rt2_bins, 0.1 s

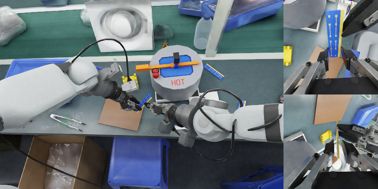R 441 121 157, 45 67 -59, -20 72 66, 20. L 443 162 129, 5 -42 -91, -92 -37 12, 25. Camera 141 34 850, 44 15 -89, 8 -99 -12

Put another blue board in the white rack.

0 129 129 127 128 128 128 255 128 128 128 128 128 128 255
